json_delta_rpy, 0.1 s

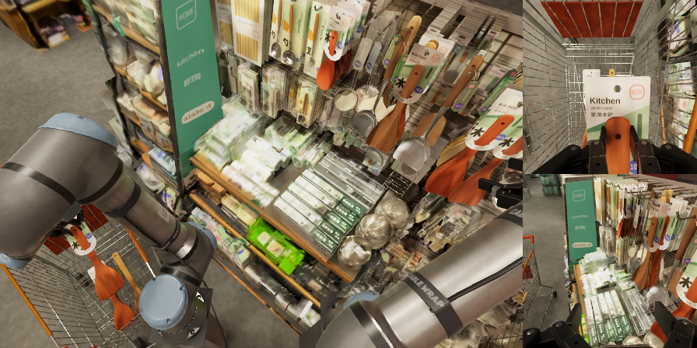R 219 -415 1416, 69 49 -53, 57 -82 -1, 88. L 250 698 872, 0 0 -100, 72 -69 0, 30. Camera -125 8 1884, 55 3 -84, 7 -100 1

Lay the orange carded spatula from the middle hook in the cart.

{"left": {"position": {"x": 3.0, "y": 9.2, "z": -21.4}, "rotation": {"roll": -0.5, "pitch": 0.2, "yaw": 0.0}, "grip": 0.00}}
